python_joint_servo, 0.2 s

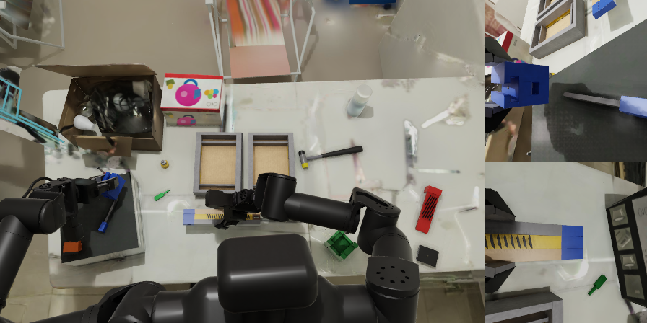R joints -41 -22 78 -103 -25 53 24, 283 112 70, -7 58 -81, 100 0 -9, 50. L joints 59 78 46 -106 -96 -41 17, 374 428 212, 50 -42 -76, 26 91 -33, 42. Camera 36 23 1308, 33 0 -94, -3 -100 -1
right.servo_j([-0.707, -0.378, 1.357, -1.791, -0.435, 0.924, 0.426])
right.gripper.move(0.050)
left.servo_j([1.022, 1.355, 0.802, -1.856, -1.676, -0.711, 0.293])
left.gripper.move(0.042)

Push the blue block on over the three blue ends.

right.servo_j([-0.602, -0.464, 1.219, -1.889, -0.534, 0.935, 0.348])
right.gripper.move(0.009)
left.servo_j([1.006, 1.457, 0.747, -1.816, -1.417, -0.737, 0.180])
left.gripper.move(0.000)
